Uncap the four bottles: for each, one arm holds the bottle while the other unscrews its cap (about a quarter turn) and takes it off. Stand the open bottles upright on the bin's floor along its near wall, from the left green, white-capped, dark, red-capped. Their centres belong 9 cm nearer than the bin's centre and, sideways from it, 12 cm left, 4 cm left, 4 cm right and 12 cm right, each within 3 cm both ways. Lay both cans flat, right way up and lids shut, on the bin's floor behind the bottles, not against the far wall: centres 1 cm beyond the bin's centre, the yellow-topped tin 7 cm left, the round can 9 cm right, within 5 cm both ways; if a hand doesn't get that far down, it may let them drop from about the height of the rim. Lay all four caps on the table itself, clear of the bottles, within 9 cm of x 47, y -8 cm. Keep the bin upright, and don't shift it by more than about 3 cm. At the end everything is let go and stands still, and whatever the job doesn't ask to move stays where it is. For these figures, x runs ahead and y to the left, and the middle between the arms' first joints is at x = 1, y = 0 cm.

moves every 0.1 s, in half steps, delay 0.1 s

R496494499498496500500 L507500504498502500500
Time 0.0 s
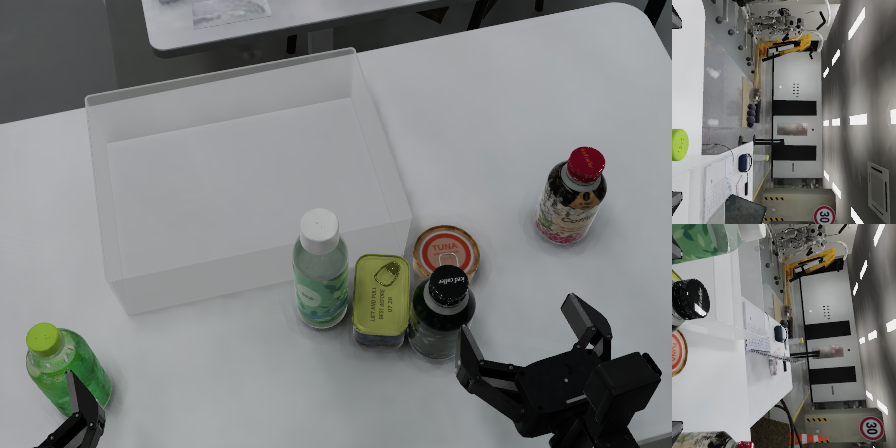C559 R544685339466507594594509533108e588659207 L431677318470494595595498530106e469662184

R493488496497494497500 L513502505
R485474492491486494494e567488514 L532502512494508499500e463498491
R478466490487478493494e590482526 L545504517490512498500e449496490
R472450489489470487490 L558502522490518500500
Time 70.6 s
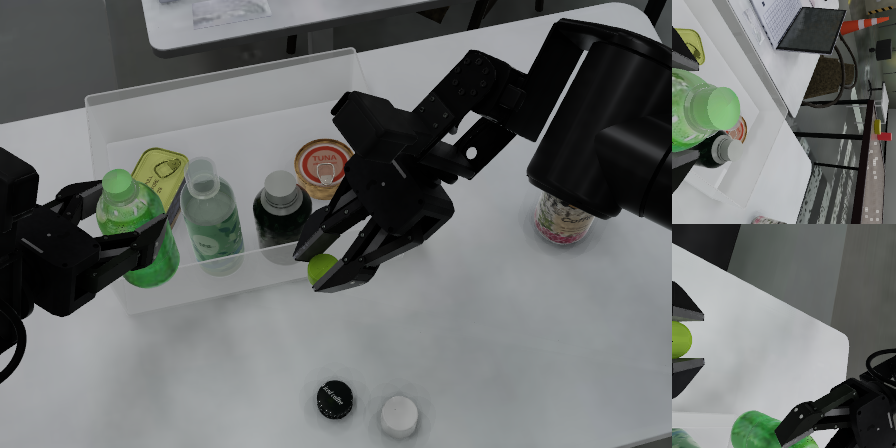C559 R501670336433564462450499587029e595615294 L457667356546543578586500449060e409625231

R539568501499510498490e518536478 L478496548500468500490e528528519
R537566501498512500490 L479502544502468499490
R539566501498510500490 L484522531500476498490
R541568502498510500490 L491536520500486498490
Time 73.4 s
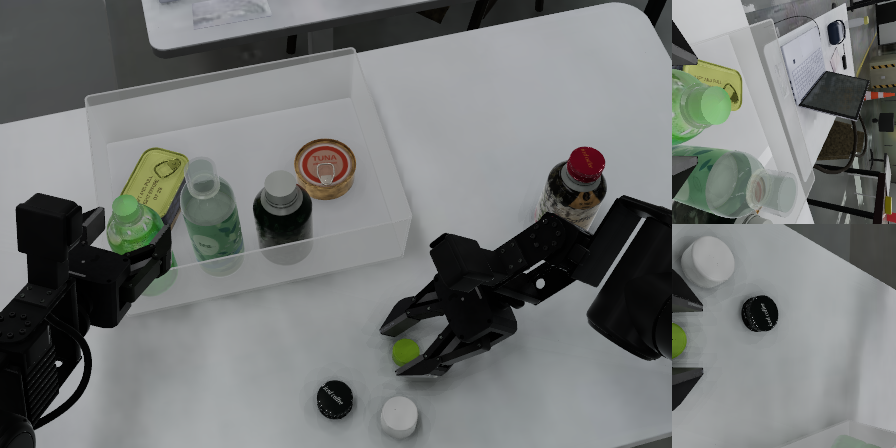C559 R520716337427564476469500595044e587635284 L452690363526542587596500471068e422638233

R526462510500506502500 L484460449
R543458519501514504506 L488464448498504501500e461488449
R552460523501520504506 L497466452498510501500e467486457
R565470522499526504509 L513468464498518501500
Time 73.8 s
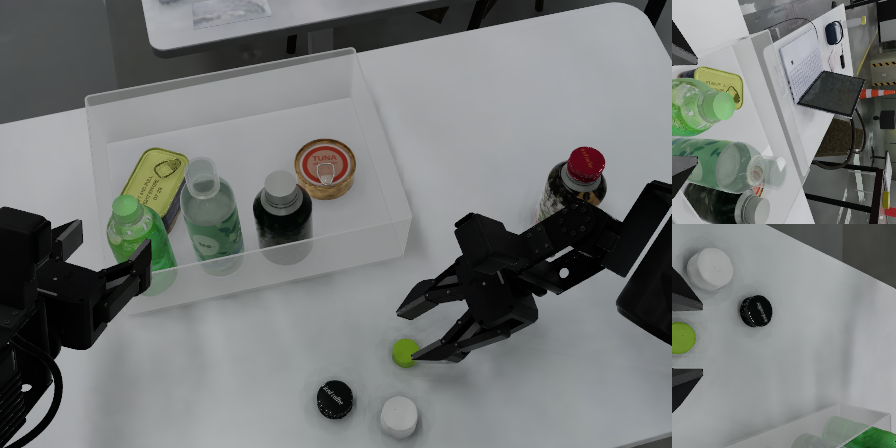C559 R525709339424563481476500597047e599632283 L450682353528543586595500469068e413635225

R567476522499530506507 L526472471495526503500
R568482525499530506510e560498463 L538470480495532503500
R568484527499530506507e552498463 L540470487495536505500
R564486526498532508510 L542470490494536507500
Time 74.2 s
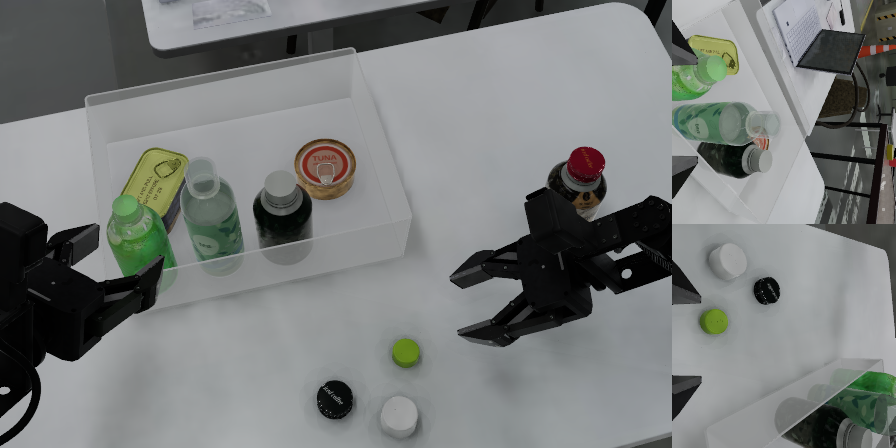C559 R539703346419558500499500600059e614629277 L458676347547547575585499447068e409629225

R566488526500532508507 L541468491495536505500
R565486528501530506510 L541468491497536505500
R566486526501530506507 L541470491496536507500
R563484528501530506510 L544470490496536507500
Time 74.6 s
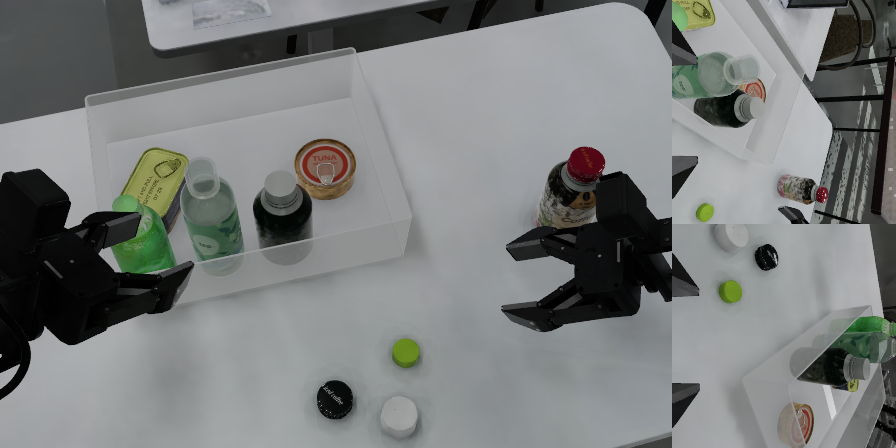C559 R552700352418554519523500597070e622627271 L468670344564551557567499426068e409625231

R564486526501530506507 L545470492497536505500
R563484528502530507510 L546472490497536505500
R564484526503530505507 L546470490498536508500
R563484530503530505510 L546468490498536508495
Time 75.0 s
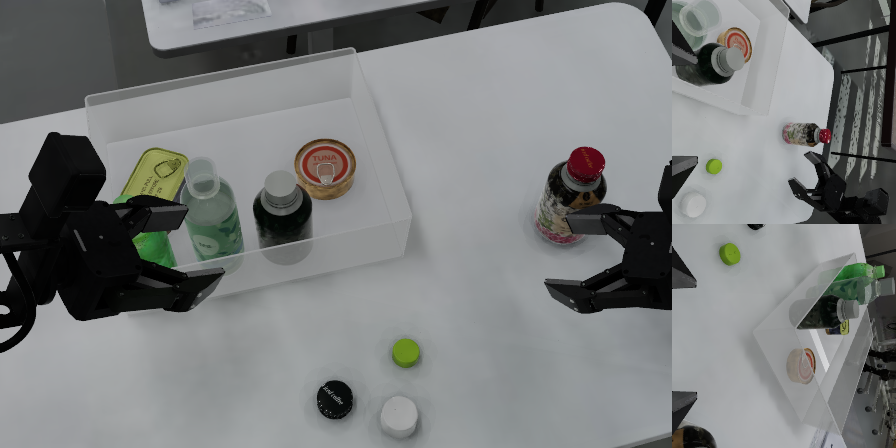C559 R564696358422549538544500590081e628625266 L477665341575556536544499410068e412621239

R560486531502530507507 L545468492498536508495
R552488539504530507510 L545470492500536508500
R543490543503528505507 L543472492501534506500
R524494528501518502500 L526482496501520504500
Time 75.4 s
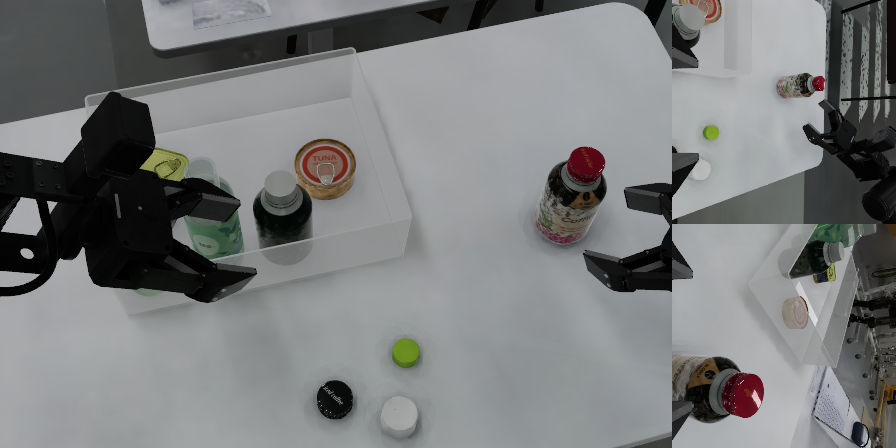C559 R575694367430545556562500578092e631624264 L487659338579560515519499402064e416617247

R515496524503514503505 L523484497501518504500
R514498528503514503505 L527484492499524504500e528494529
R512496528501514504500 L530482495501524504500
R504496517501508504500 L516490500501512502500
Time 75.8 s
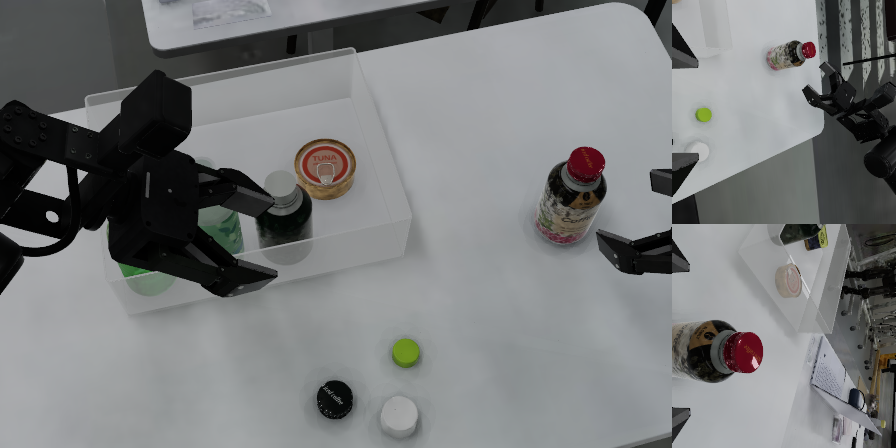C559 R578693371435544562569500572096e631624264 L491656337579562504505500400064e420615252

R501496513501504502500 L512492501500508502500
R500496510 L511494497499510504500
R500494510502504500500 L515490497501512502500
R502494511 L513492497501510502500
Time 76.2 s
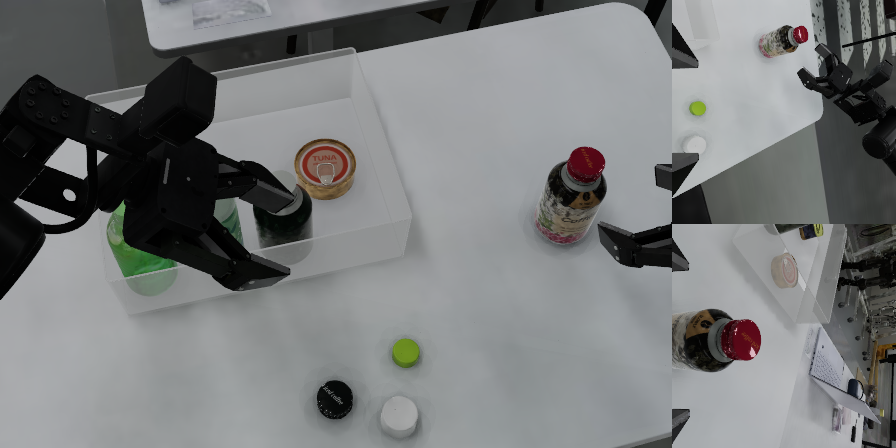C559 R580693373437543565572500570097e630625264 L495654336578563497496500400064e423614256

R498496508501504502500 L511494498500508502500
R499496506e497510497 L511494498500510502500
R497498503 L511494498500510502500
R496502499 L506496499
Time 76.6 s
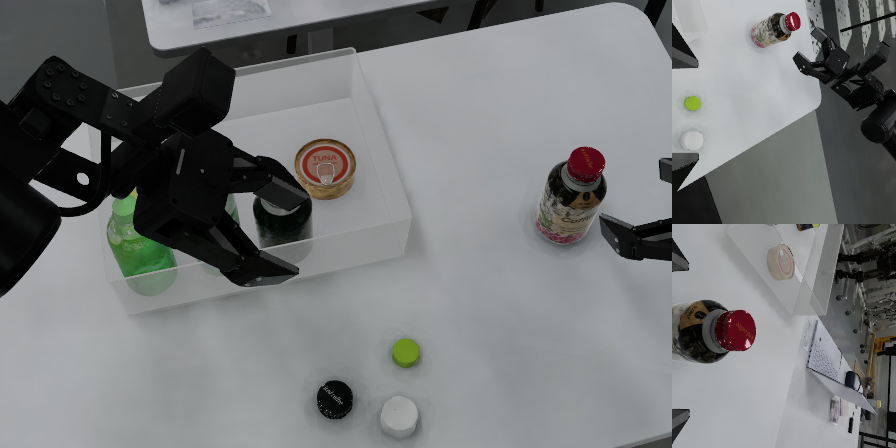C559 R580692374438542567573499568097e630625264 L497652336577564492490500401064e426613258

R496502499
hold
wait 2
R488504505 L504504499
R479508509 L509508498
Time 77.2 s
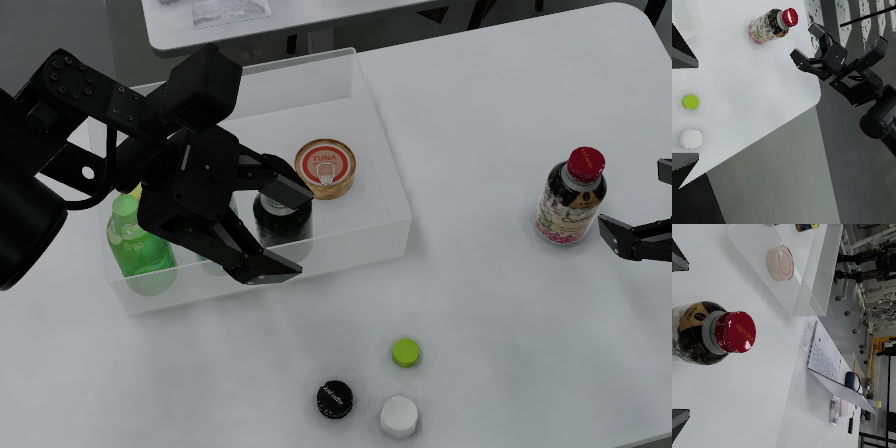C559 R579693374438542566573500568097e628627264 L497652336576564491488500401064e427612259

R466514523 L521518497
R459520535 L530526495
R454520538500498502494 L535530492
R458516539500498502494 L533530492
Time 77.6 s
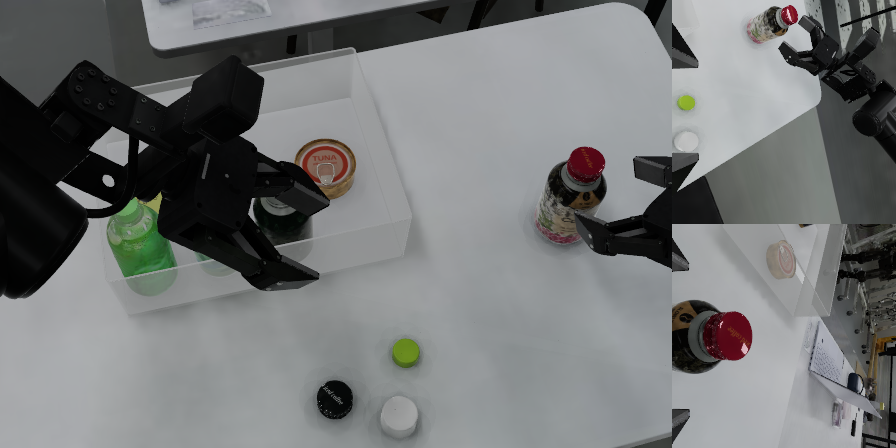C559 R573698379438543566573500569096e622631268 L502656336576564491488500401064e429614259

R470510530501500502481 L524524494
R479504518501500502484 L517516496
R490500508500500500464 L509508498
R495496505500500500472 L502504499
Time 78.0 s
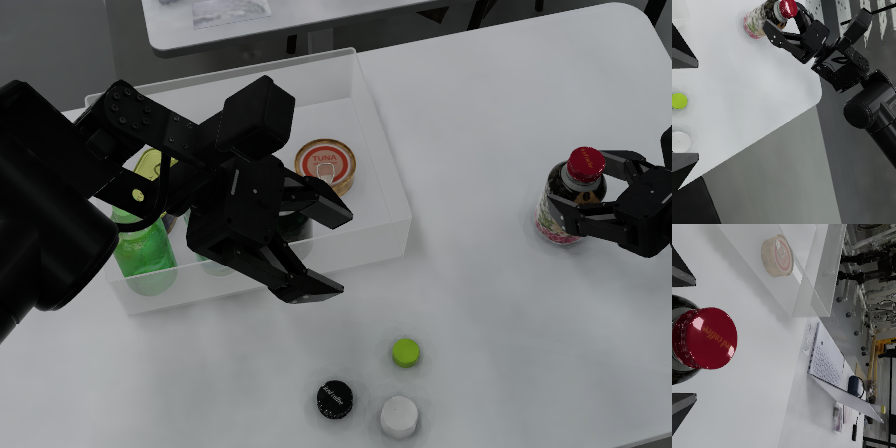C559 R569700383438543566573500569070e615633272 L506659335576564491488500401064e430615260

R497496503502500500482
R498496501502500500487
R498496501502500500487
R498496501500500500487
